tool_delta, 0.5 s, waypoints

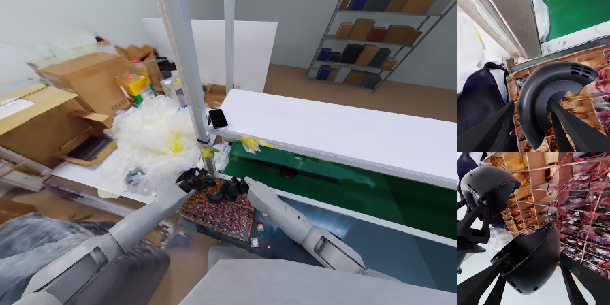R -46 809 272, -66 75 -2, 69 60 -40, 70. L -191 828 374, 16 82 54, 83 18 -52, 51. Base. Camera 959, 0 80 60, 100 0 0

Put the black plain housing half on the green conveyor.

R500500500500500500495 L503497499500500500487 B500500500
